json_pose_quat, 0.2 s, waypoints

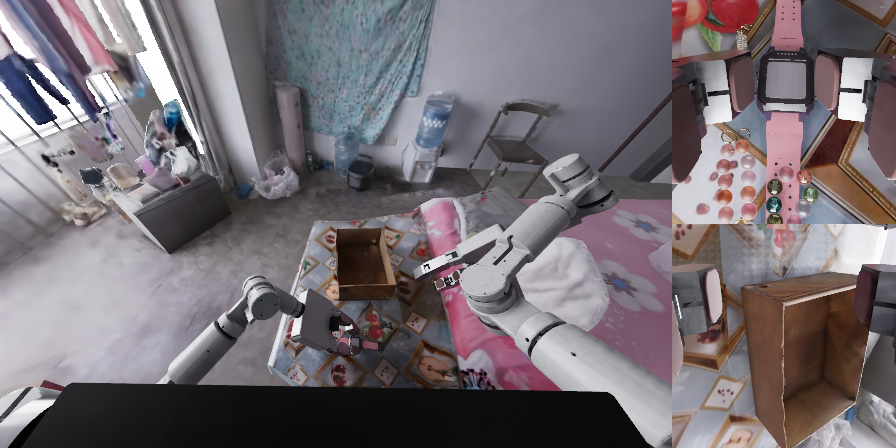R 460 -311 231, 2 60 -80, 2 80 60, 101. L 332 -70 22, -5 -65 -76, -100 8 0, 51. Base. Camera 60 1 894, 71 1 -70, 1 -100 0
{"right": {"position": [0.460, -0.311, 0.231], "rotation": [0.007, 0.015, 0.948, 0.317], "gripper": 0.101}, "left": {"position": [0.332, -0.070, 0.022], "rotation": [0.256, 0.636, -0.689, 0.237], "gripper": 0.051}, "base": [0.000, 0.000, 0.000]}

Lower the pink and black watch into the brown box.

{"right": {"position": [0.460, -0.311, 0.232], "rotation": [0.008, 0.015, 0.948, 0.317]}, "left": {"position": [0.330, -0.071, 0.020], "rotation": [0.258, 0.635, -0.689, 0.236], "gripper": 0.050}}
